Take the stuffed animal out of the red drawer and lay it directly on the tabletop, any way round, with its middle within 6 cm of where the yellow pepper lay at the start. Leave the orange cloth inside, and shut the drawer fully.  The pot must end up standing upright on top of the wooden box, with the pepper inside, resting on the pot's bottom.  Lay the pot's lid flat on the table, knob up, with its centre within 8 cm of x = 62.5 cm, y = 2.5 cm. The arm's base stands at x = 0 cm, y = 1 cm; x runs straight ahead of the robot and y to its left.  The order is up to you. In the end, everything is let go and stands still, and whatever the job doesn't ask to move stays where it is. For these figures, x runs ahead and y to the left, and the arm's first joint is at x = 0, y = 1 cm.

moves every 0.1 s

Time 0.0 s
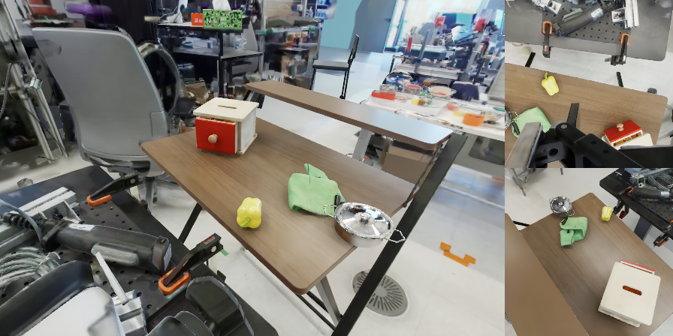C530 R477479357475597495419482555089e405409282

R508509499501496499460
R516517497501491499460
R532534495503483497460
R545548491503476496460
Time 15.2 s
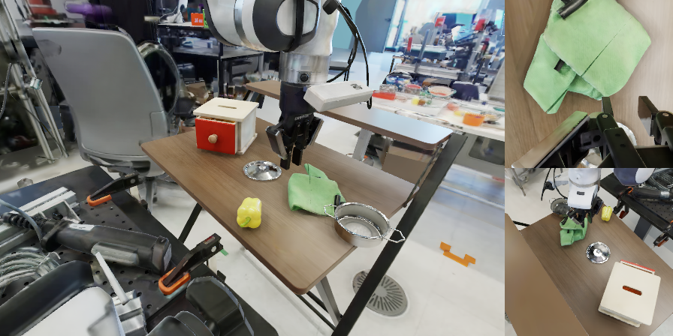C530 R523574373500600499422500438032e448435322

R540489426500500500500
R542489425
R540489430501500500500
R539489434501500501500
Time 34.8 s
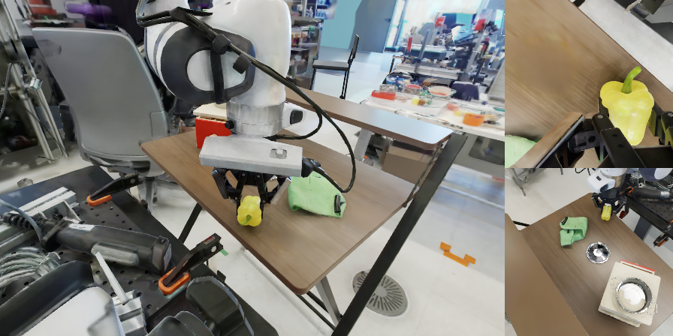C530 R501588351500600500401500513039e444429318

R499499499
hold
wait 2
R500490500
R500479501
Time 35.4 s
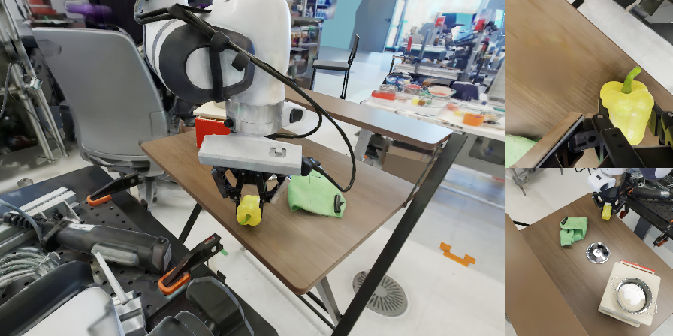C530 R501587350500600500401500513039e443429317

R497472514
R495469526499501500490
R490466547499503500490
R488466563499504500490
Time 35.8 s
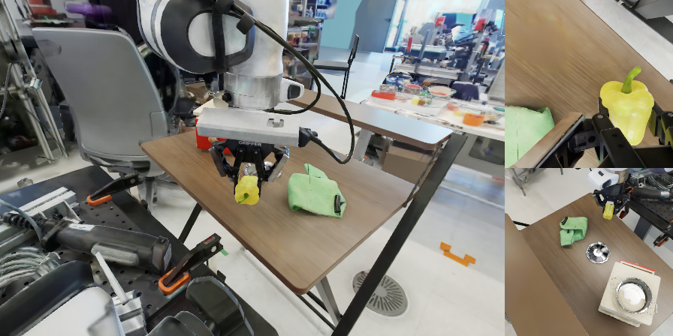C530 R499578358500600500401500513039e438425317

R488464576499505500490
R490464581499505500490
R492464582499506499490
R494465582498506499490
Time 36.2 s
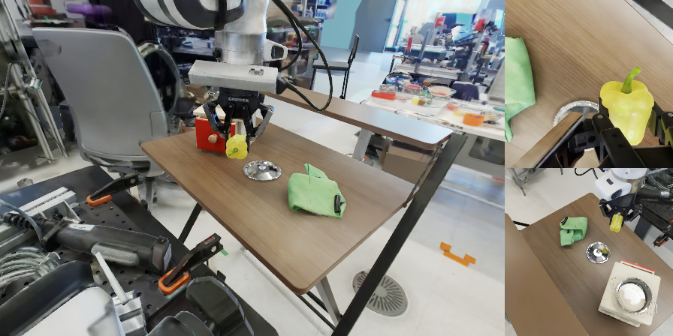C530 R493566382499600502401499516039e431423320

R495466582498506499490
R495468583498506499490
R496471585498506499490
R496474587497505499490
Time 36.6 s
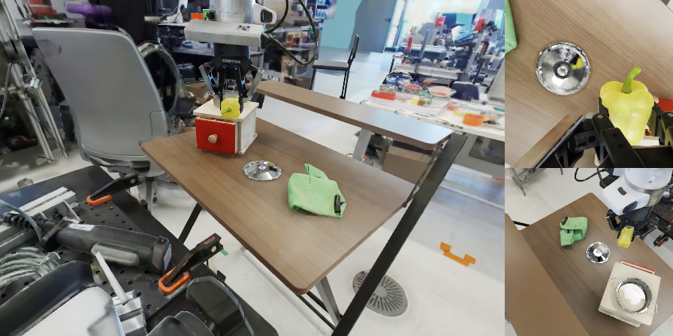C530 R488553405499600502402499519039e427424324

R498482582497505499490
R500489578497506499490
R501499573497506499490
R501507572497505499490
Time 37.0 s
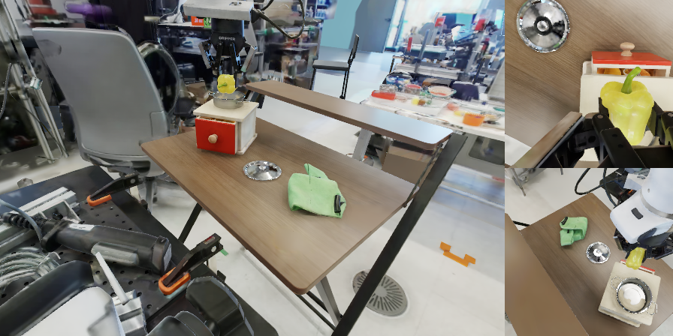C530 R484545426499600502403499523039e427429332

R502512568497505499490
R502514565498505499490
R503519553498504499490
R504523543498504499490
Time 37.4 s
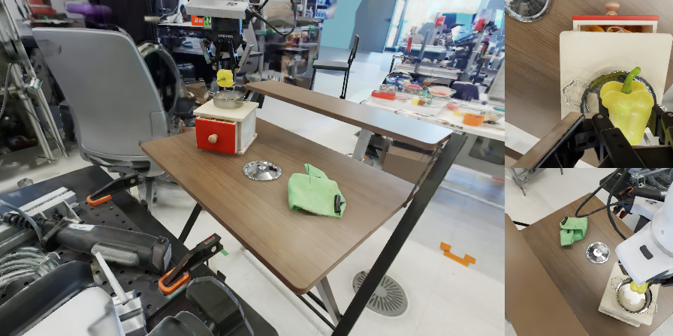C530 R482546441499600501403499525039e428438341

R506528529498503499490
R506531520498503499490
R506532513499503499490
R505531510499503499490
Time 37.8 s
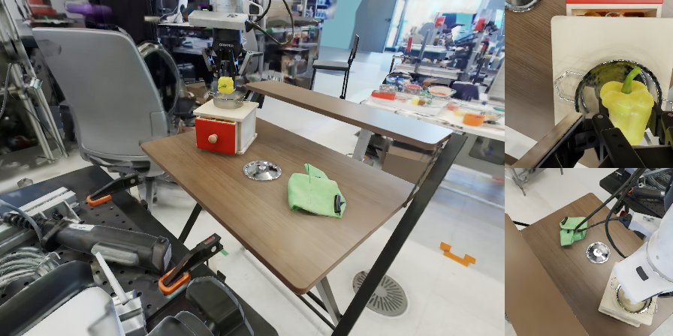C530 R482552445499600499403499525039e429444345

R505530510
R506530511
R506525512501502498490
R506519512501502499490
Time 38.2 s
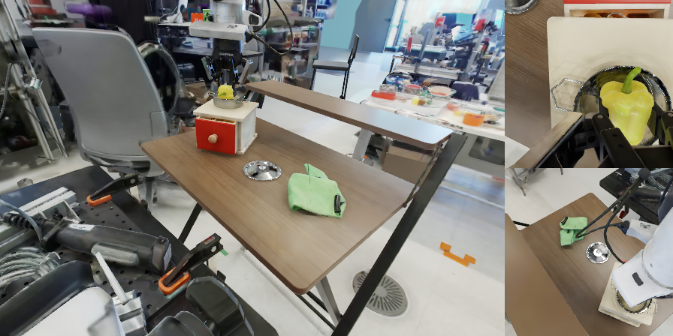C530 R482557445499600498403499525039e430447347

R506514511501502499490
R505511511502502499490
R505510511502503499490
R505511510501503499490
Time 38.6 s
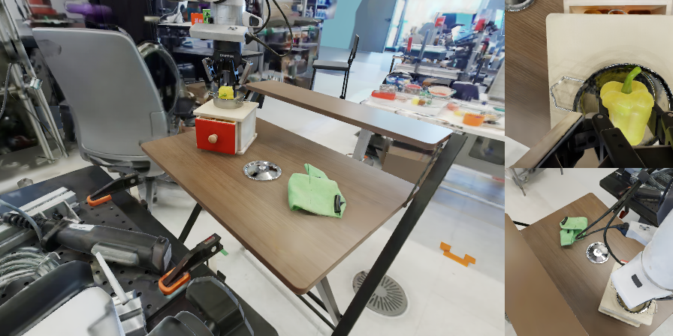C530 R482558446499600499403500526039e430448348

R505510509
R504509506
R503508503
R503503501
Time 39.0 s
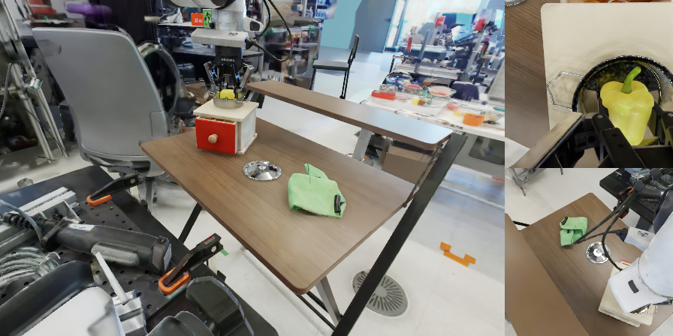C530 R483560448500600499404500528039e431450349

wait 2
R499499498
R498499499
R498499499
R498499499
R499499498
R499499498
R499499498
R499499498
R499499498
R499499498
R499499498
R499499498
R499499498
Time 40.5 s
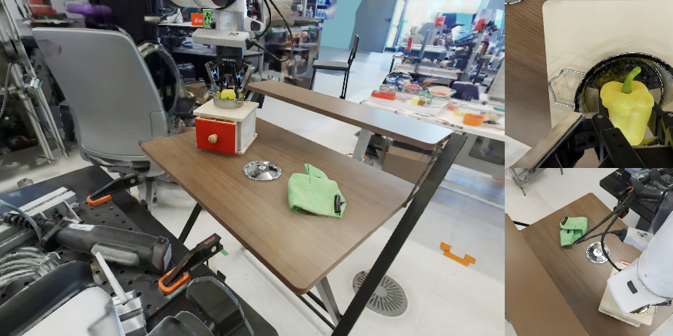C530 R483560448500600499404500528039e431451349

R499499498500499500514
R499499498500499500509
R499499498500499500509
R499499499
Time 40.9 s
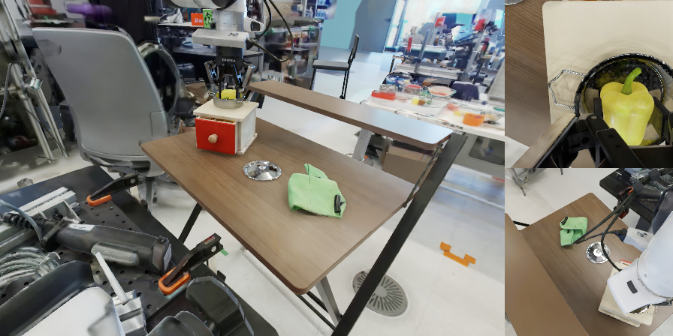C530 R483561448500600499404500528048e431451349

R499498499
R499498500
hold
hold
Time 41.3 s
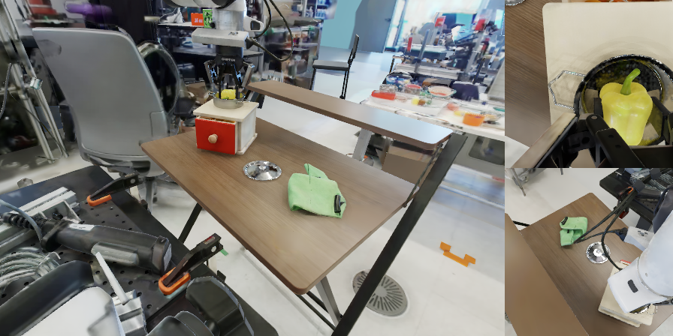C530 R483560447500600499404500528048e431450349

hold
hold
hold
R501492500
R501484500
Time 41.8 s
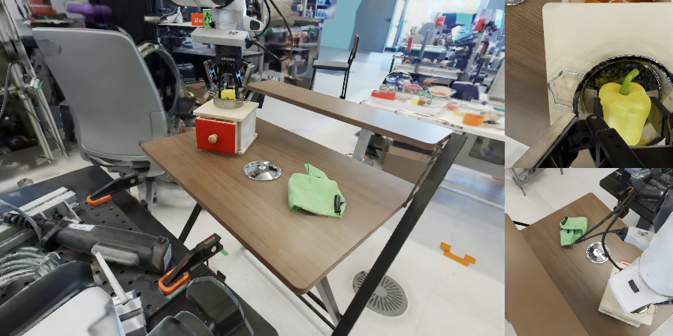C530 R483559448500600499404500527048e431449348

R501468500
R500456499
R498452494
R496453490499501500500
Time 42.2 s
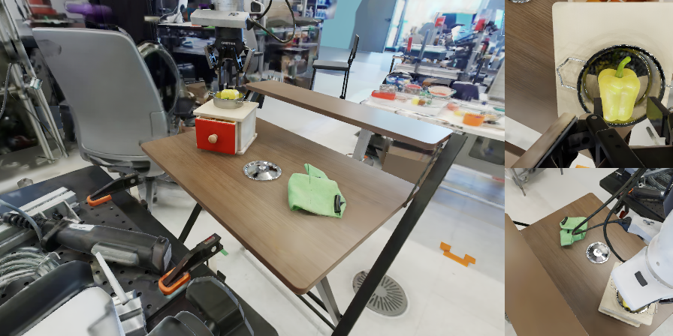C530 R483548448501600501404500527048e430445345

R493470478502501500500
R490488466505501499500
R487505454508501498500
R484514447511500497500
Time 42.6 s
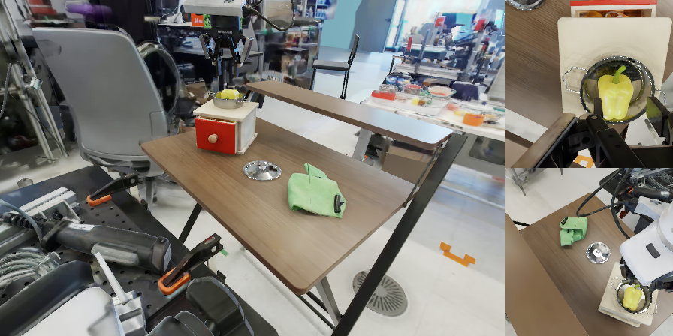C530 R482544442503600507404501527048e427435339

R480524436512500497500
R478530429513501498500
R476533425514501498500
R477533425514501498500
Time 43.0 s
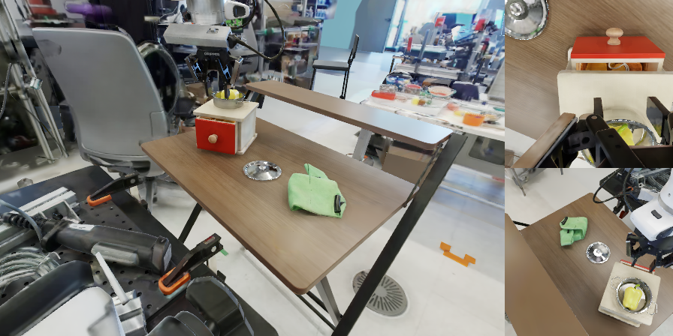C530 R477554424507598519403502526048e424426329

R481525437512501499500
R486518450510502499500
R493506470507502499500
R499498486504502500500
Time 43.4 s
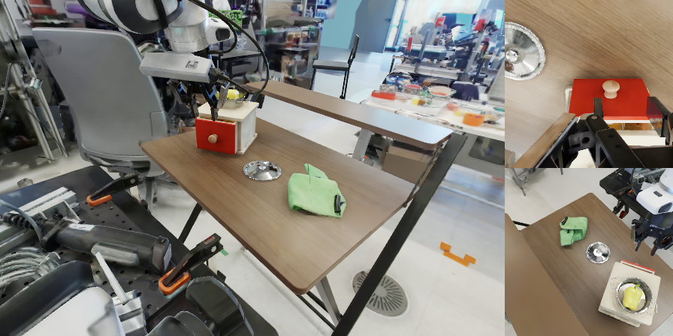C530 R471562409508596527403501526048e424422322

R503494497503502500500
R505493503
R506494504
R506496503
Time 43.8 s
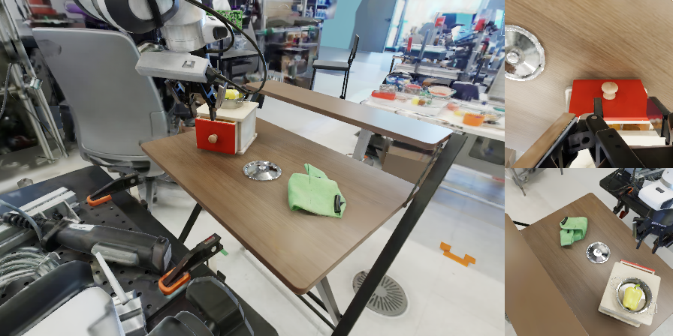C530 R471561409509595529404501526048e424421321

R506497502
R504498502
R503499503
R501500504
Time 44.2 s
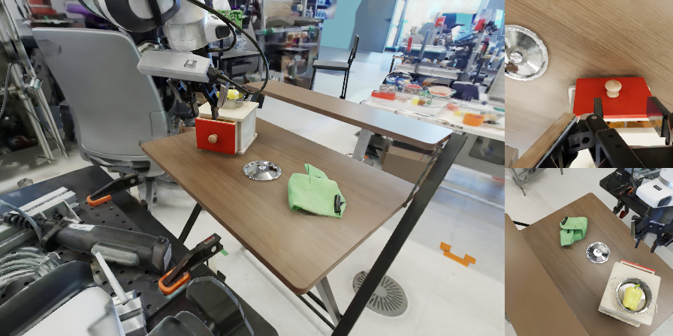C530 R472560408509595529404500528048e424421320

R500500504
R501501503
R501501502
R501502501
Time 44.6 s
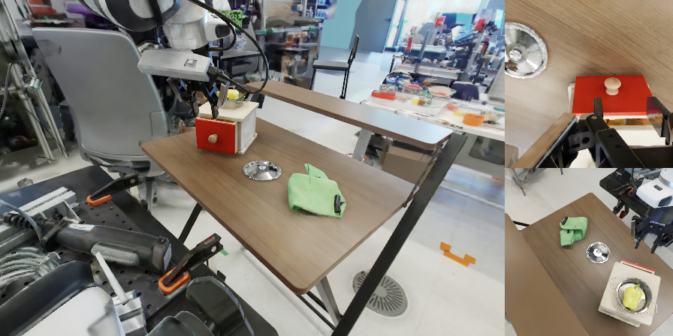C530 R472560409509595530404500528048e424421320

R501502501
R500502501
R500502501
R500503500
R500503500
R500502500
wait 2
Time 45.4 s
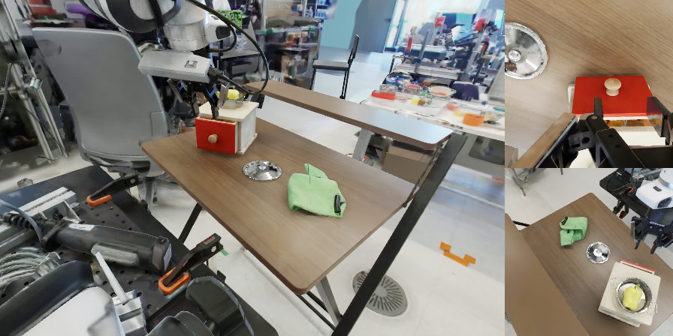C530 R472560409509595530404500528048e425422321

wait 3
R501509503
R502518505
R503532510
R505544515
R505546517
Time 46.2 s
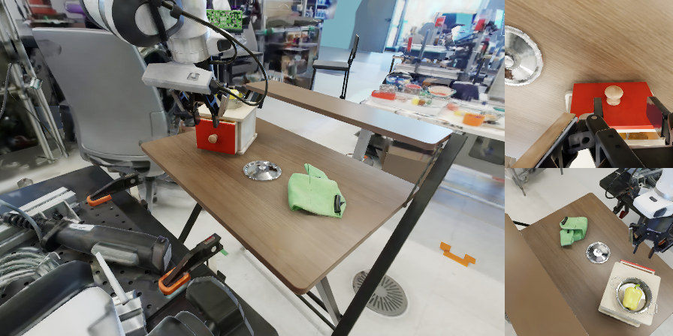C530 R472568411508595529404500528048e428425326

R506545517
R507537515
R507529514
R505517511
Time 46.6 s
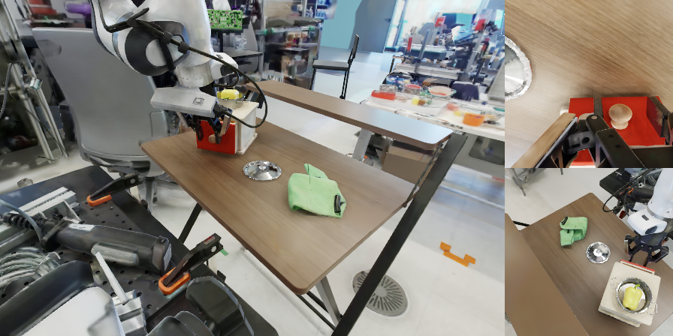C530 R473579414508596528404500528048e433433333

R504508508
R502501506
R502498504
R501498503
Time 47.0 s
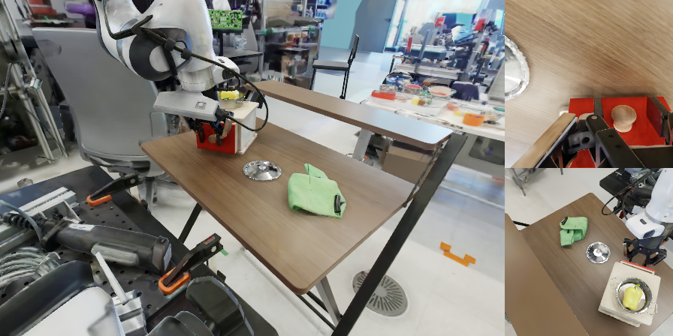C530 R474581415508596528404500528048e434435335

R501498502
R500499501501500500460
R500500500500500500460
R500500499500500500460
